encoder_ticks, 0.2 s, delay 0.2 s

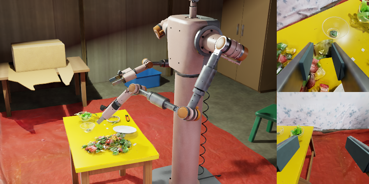R joints 60 -74 -79 -122 20 24 0, 373 -417 178, 94 -1 -34, -1 -100 -1, 78. L joints -116 -90 156 -86 0 60 -37, 568 8 99, 55 -39 -74, -56 -83 1, 27. Camera 938 1682 893, -32 -88 -34, -94 34 0
2734,1209,1153,664,2272,2317,2051,78,729,1024,3824,1069,2050,2735,1624,27

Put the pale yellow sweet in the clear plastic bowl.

2733,1215,1154,668,2276,2313,2053,78,704,882,3777,1312,2063,2610,1696,24
